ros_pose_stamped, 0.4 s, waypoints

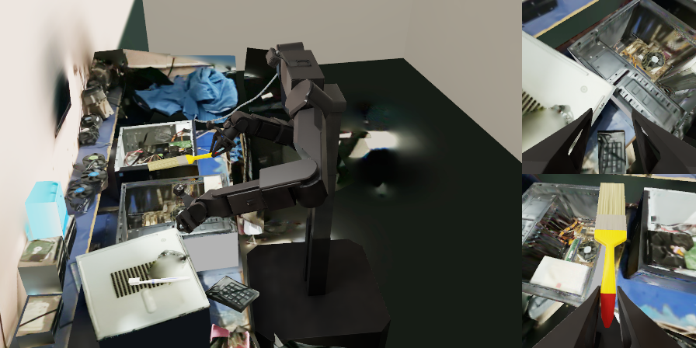R 440 -54 239, 66 21 -72, 27 -96 -3, 24. L 535 401 264, 47 -42 -78, -65 -76 2, 60. Base. Camera 423 1688 1324, -8 -82 -56, -100 10 0
right_pose: {position: {x: 0.4395, y: -0.0545, z: 0.2389}, orientation: {x: -0.918, y: -0.120, z: -0.371, w: 0.067}}
right_gripper: {position: 0.0240}
left_pose: {position: {x: 0.5347, y: 0.4007, z: 0.2643}, orientation: {x: 0.886, y: -0.323, z: 0.308, w: 0.124}}
left_gripper: {position: 0.0602}
base: {forward: 0.0000, left: 0.0000, turn_left: 0.000}

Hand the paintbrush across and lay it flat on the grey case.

right_pose: {position: {x: 0.4510, y: -0.0464, z: 0.2478}, orientation: {x: -0.869, y: -0.309, z: -0.357, w: 0.145}}
right_gripper: {position: 0.0000}
left_pose: {position: {x: 0.5281, y: 0.3050, z: 0.2683}, orientation: {x: 0.819, y: -0.466, z: 0.281, w: 0.179}}
left_gripper: {position: 0.0727}
